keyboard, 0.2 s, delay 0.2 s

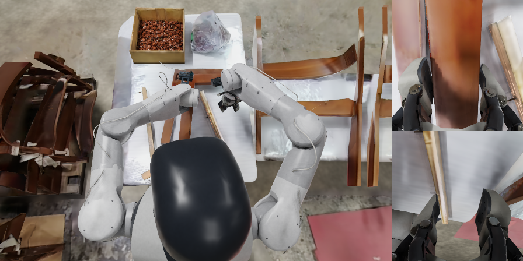R 160 983 504, 0 100 0, 94 0 33, 49. L -22 1069 611, 3 87 49, 100 0 -7, 59. Camera 1140, 1 93 37, 100 -2 0

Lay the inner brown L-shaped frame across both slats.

L> x41
